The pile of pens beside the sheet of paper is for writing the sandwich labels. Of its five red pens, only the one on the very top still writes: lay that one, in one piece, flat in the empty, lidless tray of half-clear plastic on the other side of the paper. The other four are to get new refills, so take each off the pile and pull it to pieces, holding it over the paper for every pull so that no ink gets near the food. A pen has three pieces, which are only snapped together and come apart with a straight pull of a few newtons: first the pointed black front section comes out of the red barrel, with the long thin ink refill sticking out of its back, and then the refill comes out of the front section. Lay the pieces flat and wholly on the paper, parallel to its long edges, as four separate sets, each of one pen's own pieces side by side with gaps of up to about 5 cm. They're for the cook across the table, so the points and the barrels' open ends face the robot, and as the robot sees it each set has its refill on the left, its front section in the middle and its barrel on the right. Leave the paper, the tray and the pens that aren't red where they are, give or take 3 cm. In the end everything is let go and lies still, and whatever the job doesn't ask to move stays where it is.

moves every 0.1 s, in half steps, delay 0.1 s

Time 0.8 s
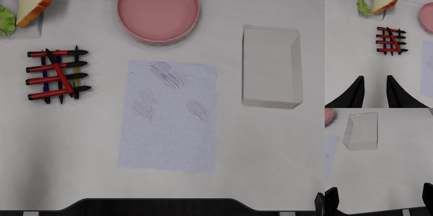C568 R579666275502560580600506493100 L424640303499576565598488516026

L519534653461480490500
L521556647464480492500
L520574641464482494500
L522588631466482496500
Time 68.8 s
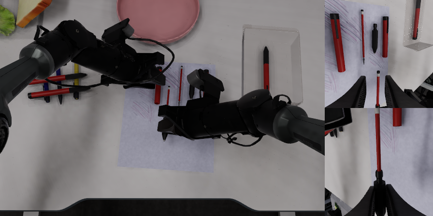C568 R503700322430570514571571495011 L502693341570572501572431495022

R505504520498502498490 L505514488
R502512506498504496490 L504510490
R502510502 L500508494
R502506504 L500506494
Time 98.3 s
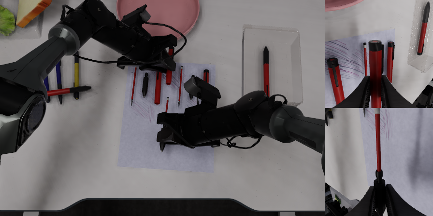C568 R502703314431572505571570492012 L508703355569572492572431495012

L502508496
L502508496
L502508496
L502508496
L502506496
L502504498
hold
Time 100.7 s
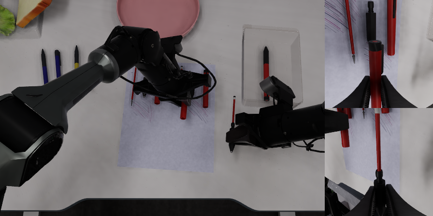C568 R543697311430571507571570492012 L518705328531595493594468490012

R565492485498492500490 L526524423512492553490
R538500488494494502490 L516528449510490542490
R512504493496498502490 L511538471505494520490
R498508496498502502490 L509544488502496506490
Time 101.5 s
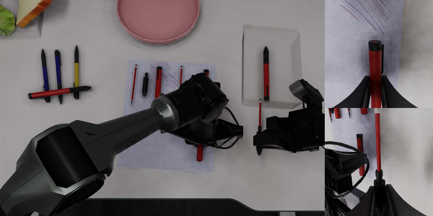C568 R551697310430571506571570493012 L523713313506600496599494490012

L500512506
L500510506
L500508506
L500508506
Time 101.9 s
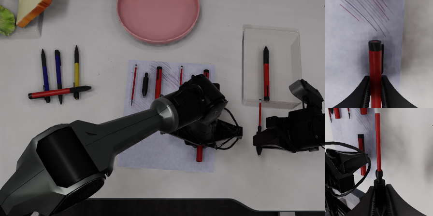C568 R551698310430571506571570492012 L523714313506600496599494490012

L500508506
L500508506
L500508506
L500506506
L500506506
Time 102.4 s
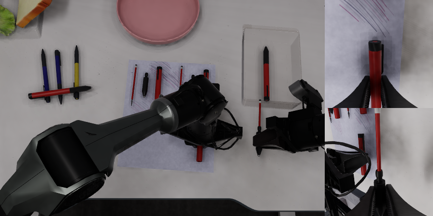C568 R551698309430571506571570492012 L523714314507600497599493491012

L498504504
L498502504
L498502504
L498500504
L500500504
L500500504
L498500504
L498500504
L500500504
L500500504
L500500506
L500500506
L500500506
L500500506
L500498504
L500498504
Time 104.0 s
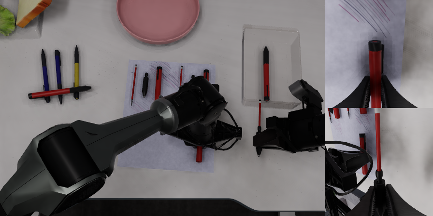C568 R551698309430571506571570492012 L523715313506600497599493491012

L500498504502500500514
L500498504502500500511
L500498504502500500508
L500498504
L500498504
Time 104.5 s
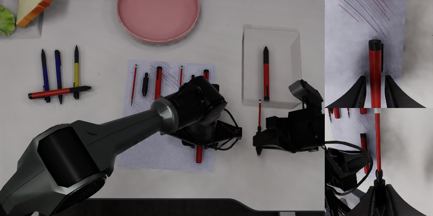C568 R551698309430571506571570492012 L523715313506600497599493491022

hold
R494496508 L493460512502496500500
R489492519502502500490 L485422521502494498500
R461492528 L478414539501496482500
R438494539 L470420553502498466500
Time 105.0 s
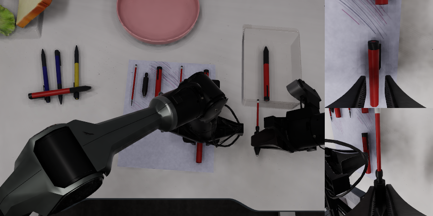C568 R548697310430571505570571493012 L523707316509600499599491492022

R420498544 L457438572498500448500
R414500546 L454448582497502434500
R412500548502504500490 L454448580493504426500
R412500548 L455446574493506424500
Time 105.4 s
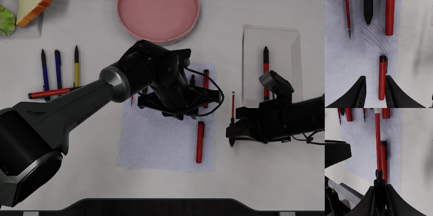C568 R533698315430571504571571493012 L514699329540592495591460494022

R408500548 L465458560491506434500
R402500549504504500490 L474472549493506444500
R416500544504504500490 L487488523494506464500
R432498539504506500490 L496502498491506482500
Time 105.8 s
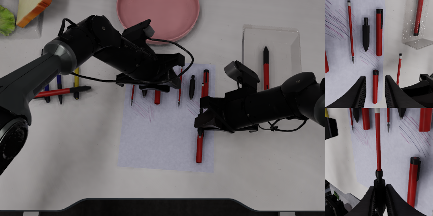C568 R518699321430571504571571494012 L508694341567574494574433496022

R457498530502506500490 L510506490496504492500
R477498523502506500490 L518504491500502496500
R490504510500504498490 L516502491
R498508500500502498490 L512502493
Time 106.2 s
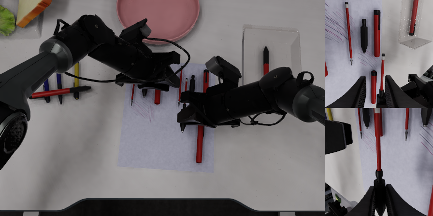C568 R512700323430571505571570493012 L509694340568573492573431495022

R500506500 L506502496
L504500496
R500500504 L504500496
R500500506 L504500496
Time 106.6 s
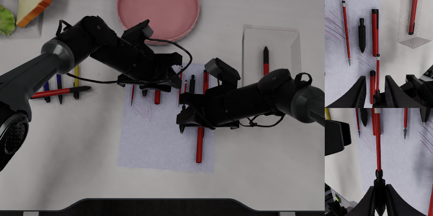C568 R512701322430571504571570492012 L510695340568573493573431495022

R500500506 L504500496
R500498506 L504500496
R500498506 L504502496
R500498506 L502502496
R500498506
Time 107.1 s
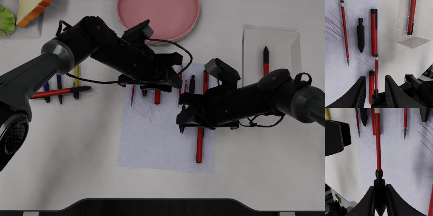C568 R512701322430571504571570492012 L510695339569572492572431495022

R500498506
R500498506
R500498504
R500498504
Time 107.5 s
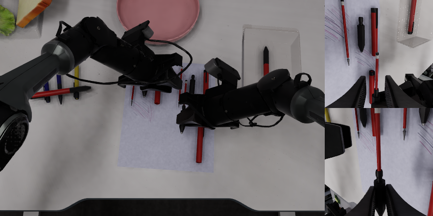C568 R512701323430571505571570493012 L510695339569572492572431495022

R500498502
R500498502
R500498504
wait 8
R500498500 L504494506504500498500
R500500500 L509490512506500498500
L520502509506502498500
L530514507506504498500
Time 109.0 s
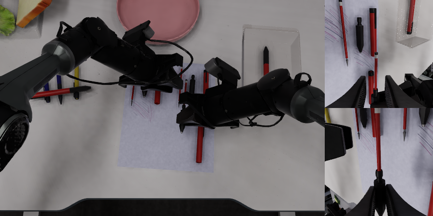C568 R512701323430572505571570493012 L511695339569572493572430494022

L534522502506504498500
L532522503504504500500
L524514503
L518506505
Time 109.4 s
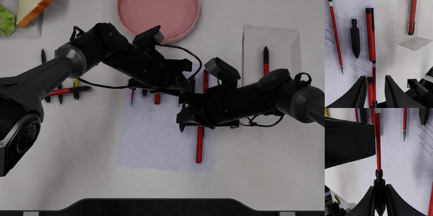C568 R512701323430571505571570493012 L515699339569572492571430492022

L508506500
L502510496498500500500
L500508496
L500506496
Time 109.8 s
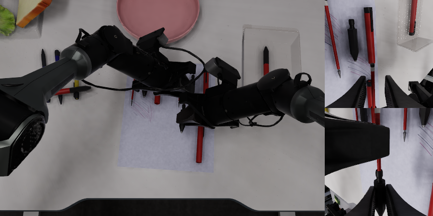C568 R512701323430571506571570493012 L517701338569572492571430491022

hold
hold
hold
L500502500500500500478
L500500500500500500478
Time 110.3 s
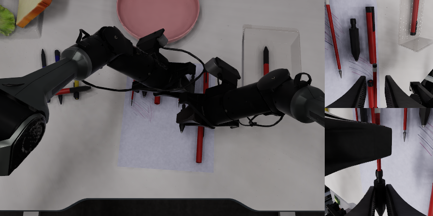C568 R512701323430571506571570493012 L517701338569572492572431492009

L500500500500500500491
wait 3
R495502474494490500490 L493476528508494498498
R492504450490480500490 L489450557518488493498
R489506438486478503490 L485450567520484493498
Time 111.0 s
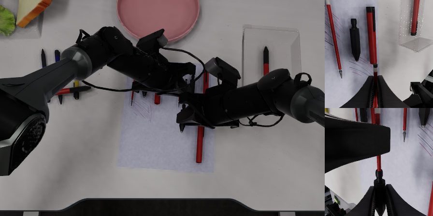C568 R512701323430571505571570493012 L517701339569572492572431492003

R487508431484476503490 L485448573522482493498
R490502448490486502490 L485468557514488497498
R488492460494492502490 L482486545508494502498
R490492460498496502490 L490490543504498502498
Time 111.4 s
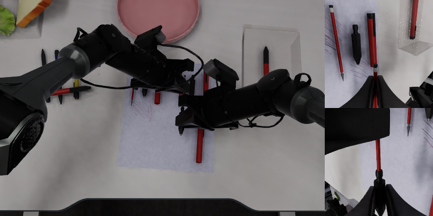C568 R511700320430571502571570495012 L516700342569572496571431491003

R497496468500502502490 L497496530498504502498
R501494482504508500490 L508504510492510504498
R504492494510512500490 L514508491488516505498
R522488491506506500490 L506498494494510506498
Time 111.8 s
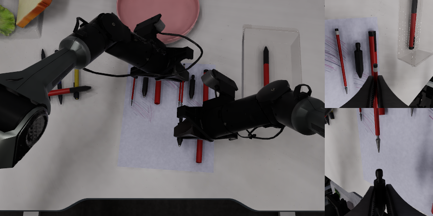C568 R511700315429571503571571494012 L516700347569572495572431491003

R539486484502498502490 L498486502502502506498
R577482472 L487490489507498522498
R606480461500496500490 L483496473510496538498
R606480457 L471510437509496564498
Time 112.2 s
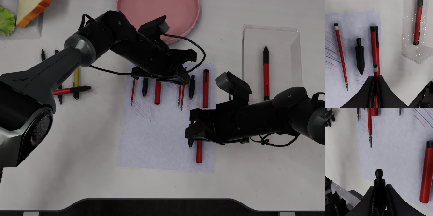C568 R521697313429570507570571494012 L516701344561579492578438490003

R592484458 L460524414506496582498
R557490467498494500490 L458532414506492590498
R531494475498494500490 L459532426508490590498
R510504490496498500490 L464528448509490574498
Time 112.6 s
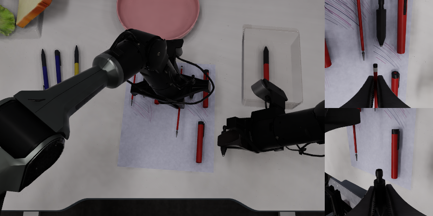C568 R533695308430571506571571495012 L512706329520598496597480489003

R500512498496502498490 L470528467509490556498
R500512500 L485536481505494530498
R502510500 L496540492502496510498
R500508498 L500532498
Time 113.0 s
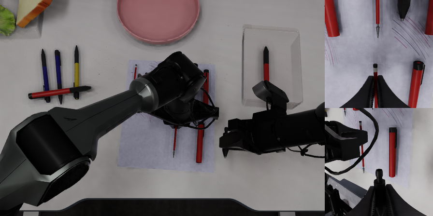C568 R533695308430571507571570494012 L510711323498600498600502490003

R500506498 L498524500500500500498
R500506498 L500514502
R500506498 L500508502
R500506498 L500506504
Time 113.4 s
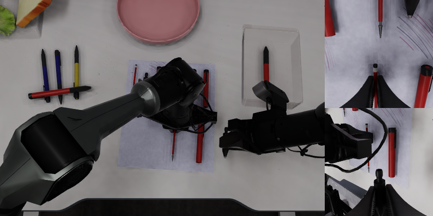C568 R533696308430571507571570494012 L510715323498600498600502491003

R500506498 L498502504
R500504498
hold
hold
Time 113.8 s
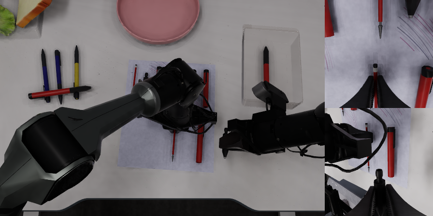C568 R533696308430571506571570494012 L510715323498600498600502491003

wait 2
L498500502502498500523
L498500502502498500523
L500498502500500500515
L500496504
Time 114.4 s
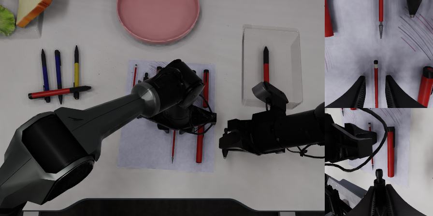C568 R533696308430571506571570493012 L510716322498600498600502491024

L500496504
L500496504
L500496504
L494458510502494500500
L489420517502488500500
R496502508500498490490 L473420523504476498500
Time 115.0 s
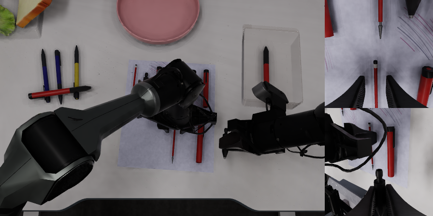C568 R533696308430571506571570493012 L510714323498600498600502491024

R493506514499498480490 L455434528506464496500
R483510525498498466490 L429464529504450498500
R473514531500498456490 L411484528502440500500
R465520534500500448490 L407490530502436500500
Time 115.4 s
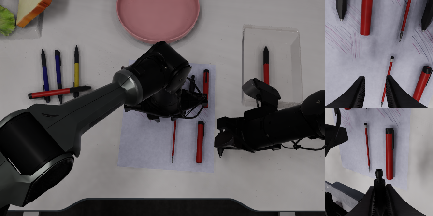C568 R530698310442581503581558493012 L500705326499600499599501515024

R462524536499502442490 L409490532502434500500
R463528532495502436490 L409488532504434500500
R465528528493502432490 L405488532504432500500
R469528527493502434490 L390486537504422500500
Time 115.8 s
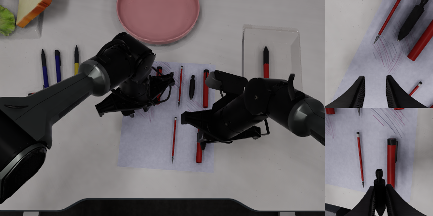C568 R522702314467594500594533492012 L487704330500600498589501546024

R473530525493502436490 L372486542504412502500
R485532521498502452490 L356486545504402502500
R493534516500502466490 L348486545504396502500
R494532508501500486490 L345486535500394504500
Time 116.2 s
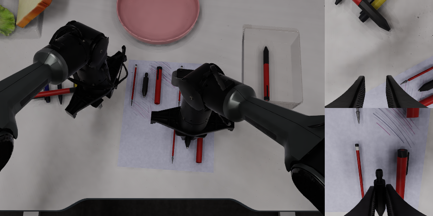C568 R516709317497600496600502491012 L467703336500600499555501584024

R488530501500500498490 L345486525496392504500
R492520500 L369492522496406502500
R496514502 L393498521496418500500
R498506502 L432500511494446500500
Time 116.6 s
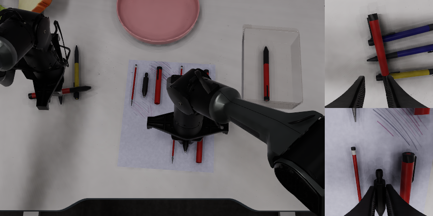C568 R516714316501600494600498491012 L443702342500600499500501600024

R500502504 L460498506494466500500
R498500504 L490504500498488500500
R498498504 L506508500500500500500
R498498504 L508508498
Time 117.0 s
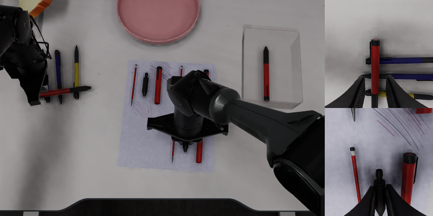C568 R516715316501600494600498491012 L437702344500600498483502598024

R500498504 L506508498
R500498504 L504506498
R498498504 L502504498
R498498504 L502504496
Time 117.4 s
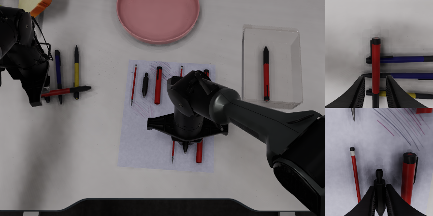C568 R516715316501600494600498491012 L437702344500600499483501599024

R498498504 L502504496
R498498504 L502504496
R500498504 L502504498
R500498504 L502504498
L502504498
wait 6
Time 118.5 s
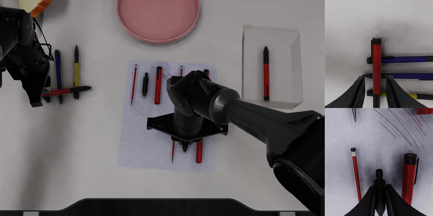C568 R515715316501600495600499491012 L438703343500600498483502599024

hold
hold
R500498502500500500514
R500498500500500500506
hold
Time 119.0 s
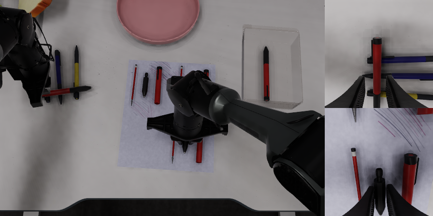C568 R515715316501600495600499491020 L438703343500600498483502599024

hold
hold
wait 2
R504462508 L502512504
R509428516502504502500 L504524508
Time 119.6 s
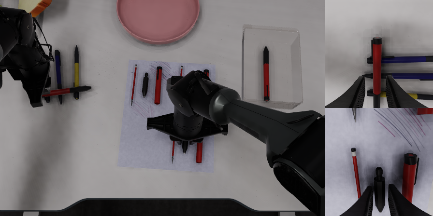C568 R515714316500600495600499491018 L438703343500600498484502599024

R503422524505504518500 L508538510502502500500
R499434526507502532500 L510544508
R491450528508500552500 L508542504
R485460529511498566500 L506536502
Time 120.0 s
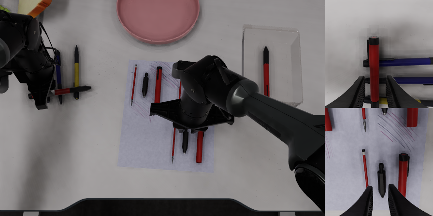C568 R515703320486599498599514490018 L439710344500600498485502599024

R479460533513498575500 L502526498
R478458537516498577500 L500520496500500500500
R477464527509498570500 L500514496
R477472519505496564500 L500510498
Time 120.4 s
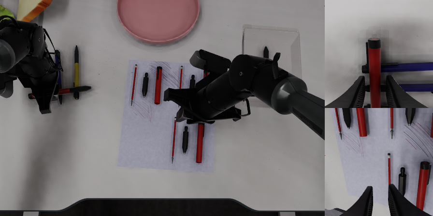C568 R513698324451587502587549491018 L439713344500600498485502599024

R482480511504496546500 L500506500
R488488507501496530500
R490502500501498514500
R490512498502498504500
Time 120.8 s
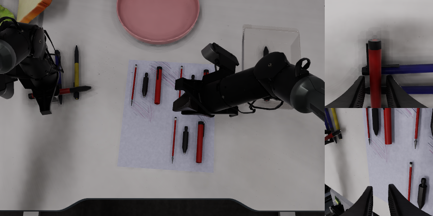C568 R511694327431573505572569493018 L439714344500600498485502599024

R494512496
R496510498
R496508498
R496506496
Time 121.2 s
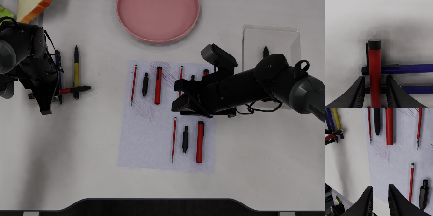C568 R510695327431572506572569493018 L439714344500600498485502599024

R498508496
R498506498
R498506498
R498506498
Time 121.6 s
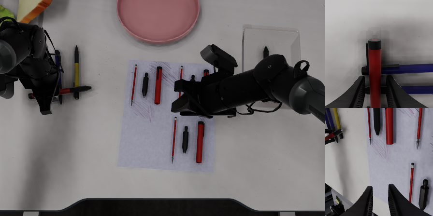C568 R510695327431572506572569493018 L439714344500600499485501599024

R498506498
R498506498
R498506498
R498506498
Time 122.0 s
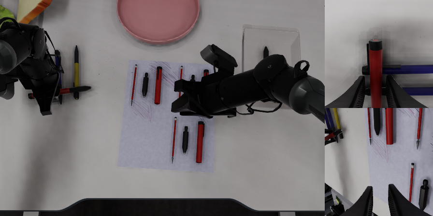C568 R510695327431572506572569493018 L439715344500600498485502599024

R498504498
R498504498
hold
hold
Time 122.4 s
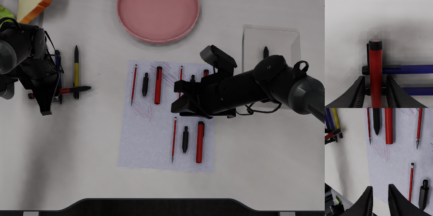C568 R510696327431572506572570493018 L439715344500600498485502599024

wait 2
R498500500498500500510 L500498500500500500476
R500500500500500500510 L500498500500500500476
R500500500500500500505 L500498500500500500489
L500498502500500500489
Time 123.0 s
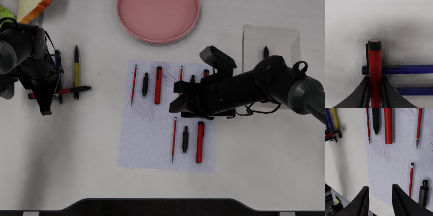C568 R510696327431572505572569493027 L439715344500600498485502599012

L500498502500500500489
hold
L500468504
L500440506502500500490
L494424506504502504490
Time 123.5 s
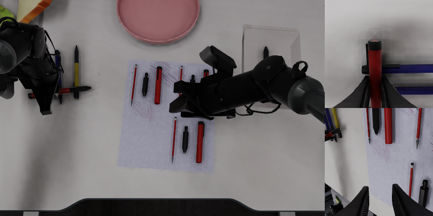C568 R510696327431572505572569493027 L439713344500600498485502599012

L488422505506506506490
L514450503512524505490
L540474504520542505490
L584488502530566501490
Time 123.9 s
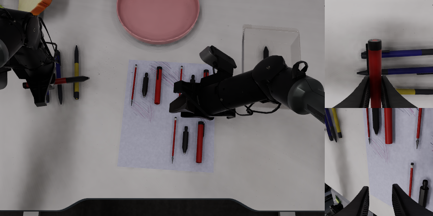C568 R510696327431572505572569493027 L442703345499600503493496600012

L614492503538582494490
L626488504542592490490
L628486506541596486490
L618494503535590482490
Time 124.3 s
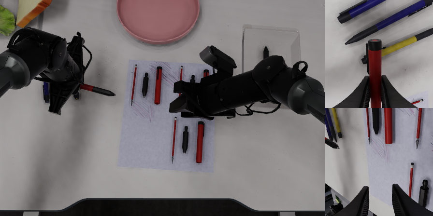C568 R510696327431572505572569493027 L461703344510597521540477589012

L608504501529582483490
L598496504527574481490
L597486510525568479490
L590488504519568477490
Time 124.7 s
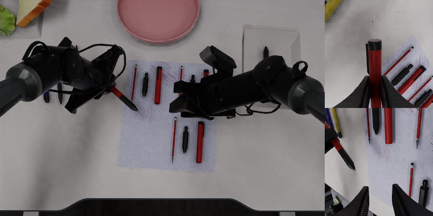C568 R510696327431572505572569493027 L476703344529592525567461564012

L586490498515566475490
L594488496515574469490
L602486493512578465490
L608484487510582463490
